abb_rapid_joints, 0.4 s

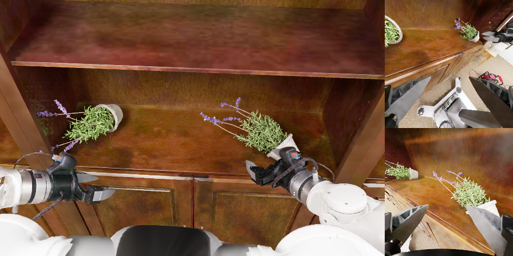R joints -109 -9 69 -116 64 -6 -3, 455 -218 104, 79 45 -42, 49 -87 -2, 87. L joints 123 -43 -115 -119 -38 45 -47, 349 209 105, 46 -65 -61, -60 -73 33, 86. Camera -138 -48 885, 67 3 -74, 5 -100 0
T_ROB_R: MoveAbsJ [-108.7,-9.3,69.3,-115.8,64.4,-6.5,-3.5], vmax, fine, tool0;
T_ROB_R: g_MoveTo 87.0;
T_ROB_L: MoveAbsJ [123.2,-43.3,-115.1,-118.6,-37.8,44.8,-47.0], vmax, fine, tool0;
T_ROB_L: g_MoveTo 86.5;

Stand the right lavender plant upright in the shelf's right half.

T_ROB_R: MoveAbsJ [-99.4,-13.0,69.0,-122.4,56.1,15.4,-16.9], vmax, fine, tool0;
